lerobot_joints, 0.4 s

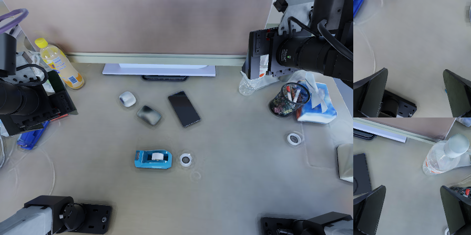R joints 18 83 72 -25 1 0, 397 -187 224, 78 23 -59, 29 -96 1, 86. L joints 1 64 63 -61 -15 -25, 233 344 185, 44 26 -86, 50 -87 -1, 87. Camera 55 5 554, 46 6 -89, 6 -100 -3
{"right_j1.pos": 17.6, "right_j2.pos": 83.0, "right_j3.pos": 71.6, "right_j4.pos": -24.8, "right_j5.pos": 1.3, "right_j6.pos": 0.3, "right_grip.pos": 99, "left_j1.pos": 1.2, "left_j2.pos": 64.0, "left_j3.pos": 62.9, "left_j4.pos": -61.4, "left_j5.pos": -14.6, "left_j6.pos": -24.9, "left_grip.pos": 100}

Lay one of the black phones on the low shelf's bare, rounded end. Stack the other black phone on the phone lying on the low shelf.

{"right_j1.pos": 24.9, "right_j2.pos": 83.5, "right_j3.pos": 63.4, "right_j4.pos": -15.8, "right_j5.pos": 6.8, "right_j6.pos": 4.6, "right_grip.pos": 100, "left_j1.pos": 1.2, "left_j2.pos": 64.0, "left_j3.pos": 62.9, "left_j4.pos": -61.4, "left_j5.pos": -14.6, "left_j6.pos": -24.9, "left_grip.pos": 100}
